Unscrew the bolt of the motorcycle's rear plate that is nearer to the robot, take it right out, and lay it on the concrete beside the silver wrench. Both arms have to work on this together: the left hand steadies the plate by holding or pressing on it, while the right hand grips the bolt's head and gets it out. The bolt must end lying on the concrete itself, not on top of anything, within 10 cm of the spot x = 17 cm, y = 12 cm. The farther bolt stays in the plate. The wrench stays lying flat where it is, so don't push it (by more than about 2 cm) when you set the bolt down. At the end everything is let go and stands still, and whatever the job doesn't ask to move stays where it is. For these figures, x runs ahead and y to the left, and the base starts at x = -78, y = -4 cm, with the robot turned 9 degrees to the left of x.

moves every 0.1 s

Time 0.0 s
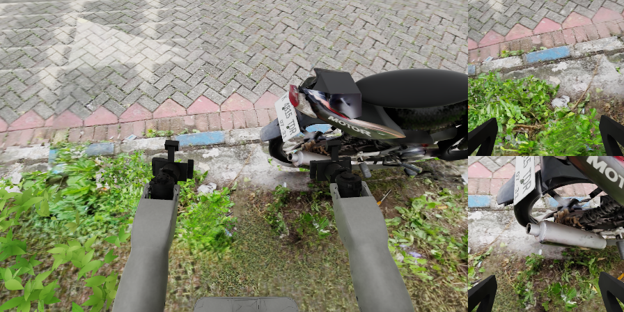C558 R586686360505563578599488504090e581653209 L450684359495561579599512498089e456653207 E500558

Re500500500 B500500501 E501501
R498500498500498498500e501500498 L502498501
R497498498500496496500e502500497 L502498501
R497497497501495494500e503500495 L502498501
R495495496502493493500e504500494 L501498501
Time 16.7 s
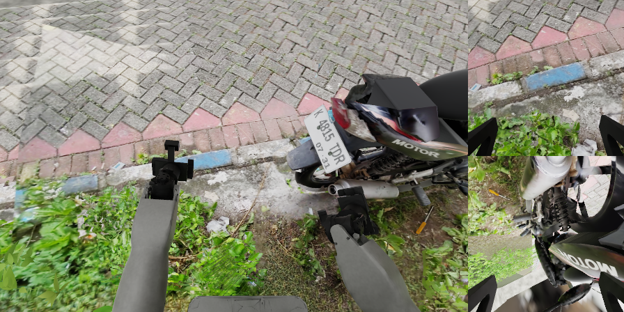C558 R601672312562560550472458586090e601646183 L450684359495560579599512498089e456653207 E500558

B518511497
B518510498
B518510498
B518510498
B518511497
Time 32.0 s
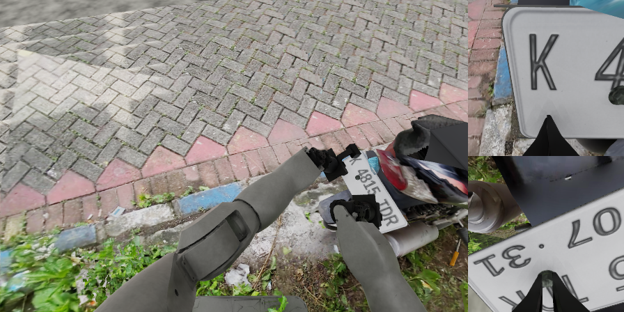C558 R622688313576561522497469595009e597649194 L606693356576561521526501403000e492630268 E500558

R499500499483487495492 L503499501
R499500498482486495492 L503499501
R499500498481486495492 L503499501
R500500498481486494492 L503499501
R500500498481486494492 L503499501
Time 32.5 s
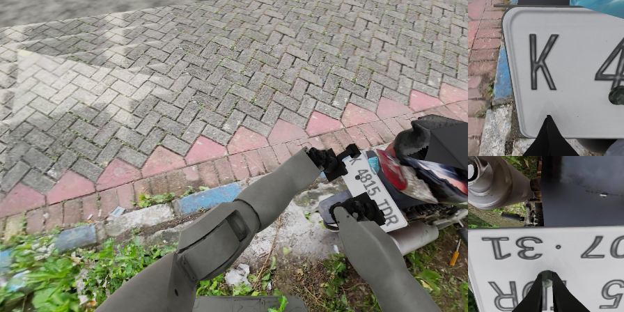C558 R622688313576561522471501596009e607647196 L606693356576561521526501403000e492630268 E500558

R500500498481486494492 L503499501
R500500498481486494492 L503499501
R500499498481486494492 L503499501
R500499498481486494492e507499503 L503499501
R501499498481486494492e503500501 L503500501
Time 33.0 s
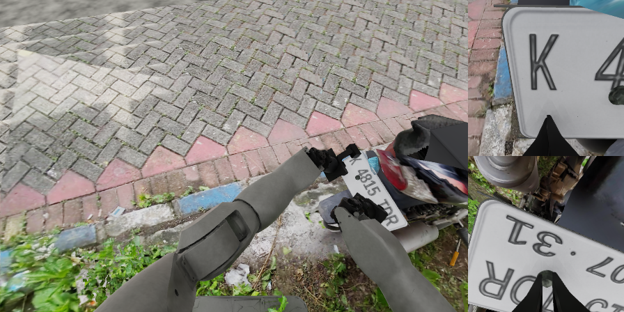C558 R622688313576561522449534579009e615644199 L606693356576561521526501403000e492630268 E500558

R499499499482486494492 L503499501
R498499499482486494492 L503499501
R500499498481486494492 L503499501
R501499498481486494492e504500502 L503499501
R501499498484488494492e502501501 L503499501
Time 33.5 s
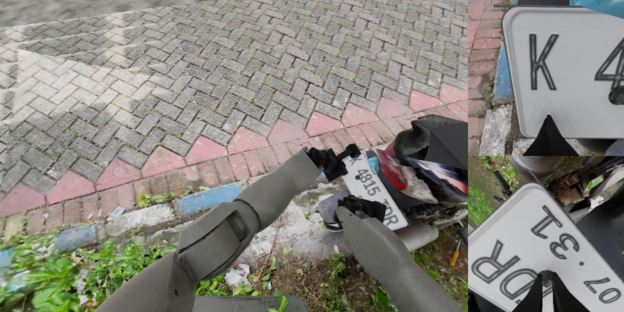C558 R621688313575562522437560549009e619642201 L606693356576561521526501403000e492630268 E500558

R500498499487490494492 L503500501
R499499499490492496492 L503499501
R500499499492494496492 L503499501
R499498499496496497492 L503499501
R497497498e510497505 L503499502
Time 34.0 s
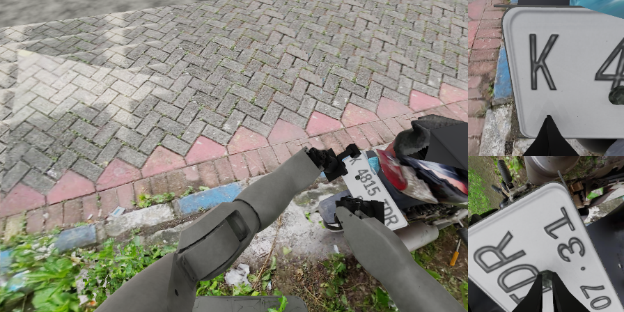C558 R621687313576561522435568534009e620642201 L606693356576561521526501403000e492630268 E500558

R495496497e510496505 L503499501
R496495497 L503499501
R495495498 L503499501
R494495498 L503499501
R495496498 L503499501
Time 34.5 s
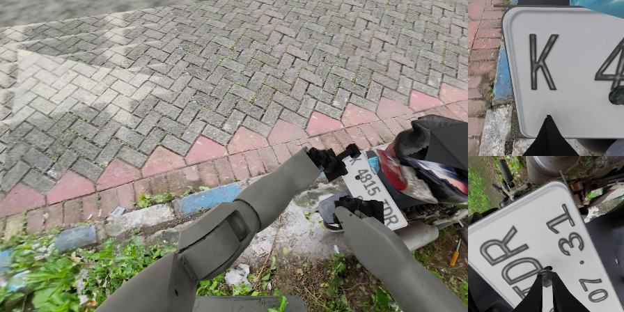C558 R620686312576562522435568533009e623641202 L606693356576561521526501403000e492630268 E500558

R497497499e504499503 L503499501
R498498499e504499504 L503499501
R498498499 L503499501
R498500499 L503499501
R498500498 L503499501
R498501498 L503499501
R498500499 L503500501
R498501499 L503499501
R498501498 L503499501
R497501498 L503499501
R497501499 L503499501
R498501499 L503499501
R495499498 L503499501
R493497497 L503499501
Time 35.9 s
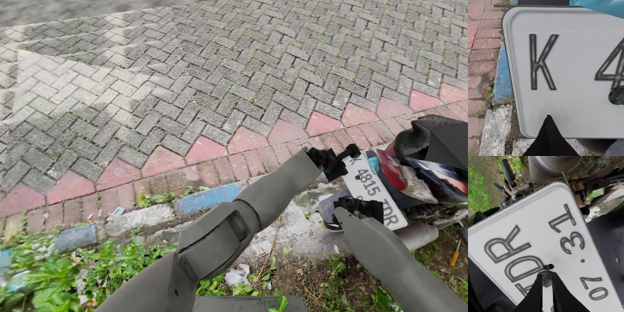C558 R619685312577560522436569533009e624640203 L606693356576561521526501403000e492630268 E500558

R486495497500499502492 L503499501
R481496497500497506492 L503499501
R470498496502494510492e513494499 L497495500
R463502494502491511492e519491499 L491491498e478506503
R455513493504488513492 L479482493501500499500e459513501
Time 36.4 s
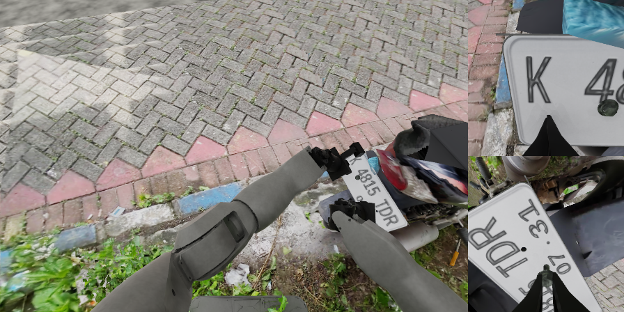C558 R606684311564570531423557529009e627638202 L607687354577560522525502403000e488631268 E500558

R452521494506488514492 L462481493
R448531490506487514492 L451480498502497498500
R447537488505487514492e509495497 L453483493503496497500
R453539491505489513492e506498501 L456486487503495496500
R459542495505491512492 L460484483503496495500
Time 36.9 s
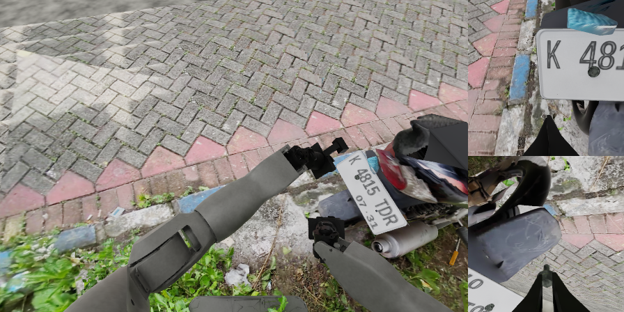C558 R580701307535580549406531515009e630636199 L587675353578554530532507405000e465638263 E500558

R467546500504495512492 L459483486504495494500
R469552499503497513492 L459481488505495494500
R474557500501501513492 L465485489504496495500
R478560501500503512492 L471491490503497496500
R485562503499505512492 L479495493502498497500
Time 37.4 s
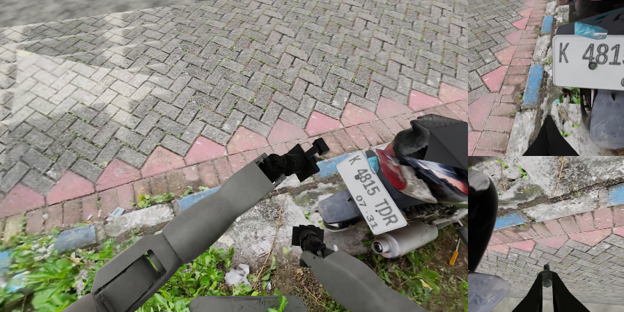C558 R569727309515583553401509515009e622640201 L572665349580544541540512409000e449642252 E500558

R488562505498507512492e474516513 L484496493501499498500
R493563505497509511492 L492499495
R496562509497509510492 L497501497
R496562508496510510492 L500502498
R497562508496511510492 L500502498
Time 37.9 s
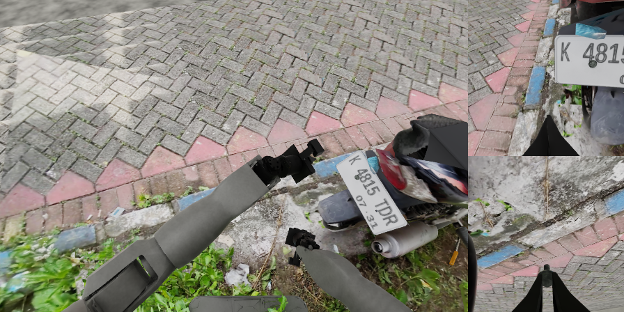C558 R569758313506588548405490529009e608647209 L569664348580543542541513409000e446643250 E500558

R497557508496510509492 L500502498
R496552507496509508492 L500503498
R495544507497508507492 L499503499
R495539508498507506492 L499502500
R494532506498505505492 L499502500
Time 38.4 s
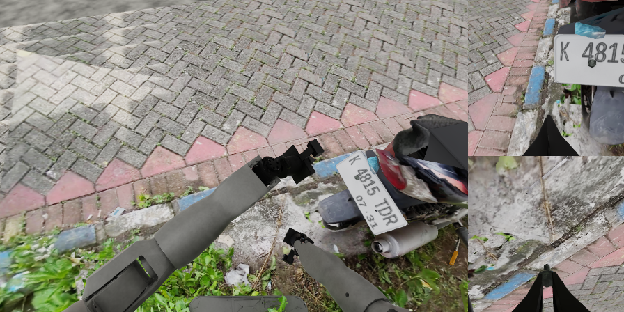C558 R571781316500590543412480543009e591651222 L569664347580543542541512409000e446643250 E500558

R494527505498504504492
R494520504498503504492
R494515505499503503492
R495508503
R494503501
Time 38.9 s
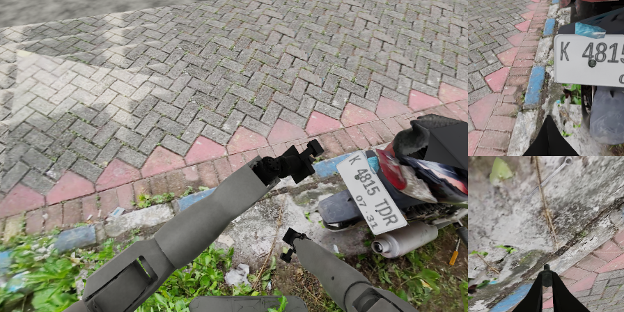C558 R570788318498591542415476547009e582651232 L569664347580543542541512409000e446643250 E500558

R494501501
R495501500
R495501499
R495502498
R496502499
R496502499
R495501499
R495502498
R496502498
R496502499
R496501499
R496508499e499509500 L501508500e501509499
R496516499e499516500 L501515500e501516499
R496521498e499521500 L500521500e500521499
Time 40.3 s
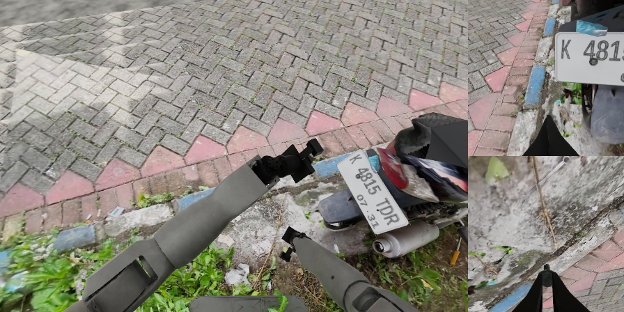C558 R570788319497591542415475547009e582650232 L568664348580542542541512409000e446643250 E500558

R496523499e499523500 L501524499e500523499
R497523499e499523500 L501524499e500523499
R497523499e499523500 L501523500e500523500
R497523499e499523500 L501523499e500523500
R497523499e499523500 L501523499e500523500
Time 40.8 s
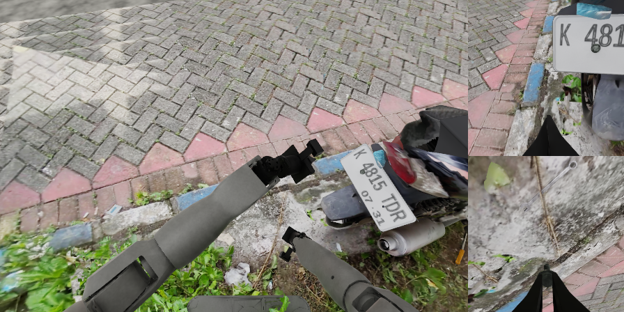C558 R570788319497591542416475548009e582650232 L568664348580542542541512409000e446643250 E500558

R496524499e499524500 L500523500e500523500
R497524499e499524500 L500523500e500523500
R497523499e499523500 L500523500e500523500
R498523499e499523499 L500523500e500523500
R498523500e499523500 L500523500e500523500
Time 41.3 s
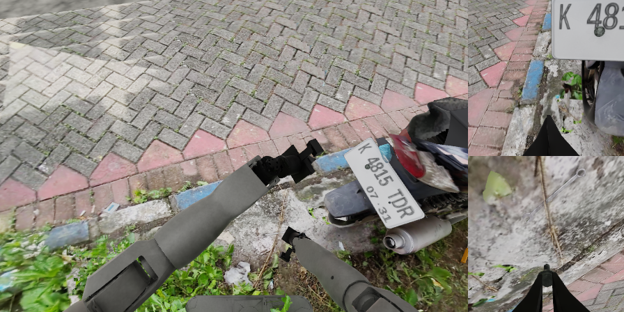C558 R570788318498591542415476547009e582650232 L568664348580542542541512409000e446643250 E500558

R497523499e499523500 L500523500e500523500
R497523500e499523500 L500523500e500523500
R498523499e499523500 L501523500e500523500
R497523499e499523500 L501523499e500523500
R497523499e499523500 L500523499e499523500
